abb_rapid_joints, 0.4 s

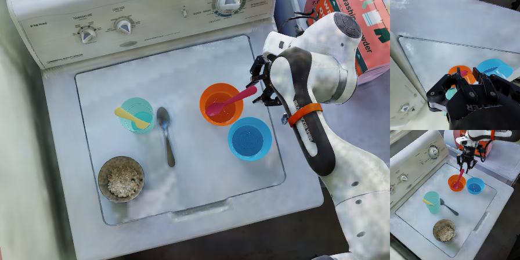R joints -26 43 21 -68 12 99 -112, 702 -49 65, -9 45 -89, -99 -16 2, 41. Camera 485 161 1155, 14 -3 -99, -22 -98 0
MoveAbsJ [-26.1,42.6,20.6,-68.4,11.8,99.5,-111.7], vmax, fine, tool0;
g_MoveTo 41.1;

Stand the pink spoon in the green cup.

MoveAbsJ [-26.0,42.5,20.9,-68.9,12.1,101.1,-112.6], vmax, fine, tool0;
g_MoveTo 36.9;
